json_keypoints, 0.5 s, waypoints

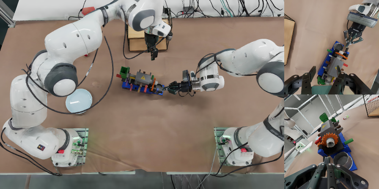R 322 -97 83, 4 94 -34, 82 -23 -53, 0. L 464 -6 267, -20 1 -98, -93 -31 19, 59. Camera -57 34 1055, 33 2 -94, -1 -100 -2
{"right": {"points": [317.4, -209.8, 123.9, 314.0, -94.6, 88.8, 330.5, -99.2, 78.1]}, "left": {"points": [487.7, -6.8, 384.4, 427.1, -18.4, 274.1, 501.1, 6.2, 259.4]}}

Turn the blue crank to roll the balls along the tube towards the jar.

{"right": {"points": [282.2, -189.8, 98.1, 279.4, -74.6, 63.2, 295.7, -79.2, 52.6]}, "left": {"points": [488.2, -6.5, 384.2, 427.3, -18.2, 274.1, 501.4, 6.5, 259.2]}}
